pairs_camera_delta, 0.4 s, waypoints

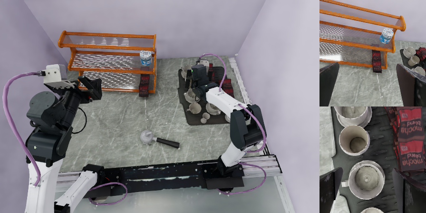R 207 -134 998, 12 -43 89, 99 10 -9, 78. L -253 -86 621, 8 -85 52, 97 -5 -24, 88. Camera 957, 0 -45 -89

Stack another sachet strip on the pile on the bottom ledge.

R: position x=+103 y=-15 z=+35 rotation rx=+4.2 ry=-4.4 rz=-4.3 grip=-1 | L: position x=+0 y=+0 z=+0
